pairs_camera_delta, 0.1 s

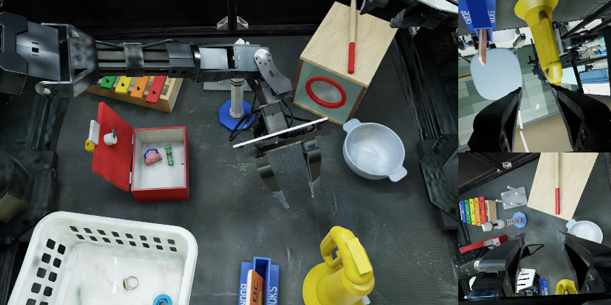R 224 -203 593, -25 1 97, 92 30 23, 45. L 108 69 619, 31 95 3, 95 -31 -4, 39. Camera 770, -1 -45 -89

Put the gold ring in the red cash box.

R: position x=+0 y=+0 z=+0 rotation rx=+0.0 ry=-0.1 rz=+0.0 grip=+1 | L: position x=-33 y=+15 z=-8 rotation rx=+10.4 ry=+3.5 rz=+4.3 grip=+1
